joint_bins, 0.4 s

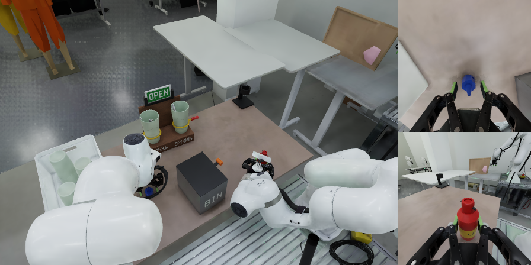R joints -14 -48 95 -158 -12 111 129, 246 -291 76, 48 -84 -28, -87 -50 0, 47. L joints -40 -5 14 -145 3 142 -11, 408 215 26, 0 0 -100, -25 -97 0, 62. Camera -182 337 982, 59 -38 -72, -54 -84 1

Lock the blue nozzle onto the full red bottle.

131 128 125 128 127 126 127 21 128 129 128 128 128 129 128 191
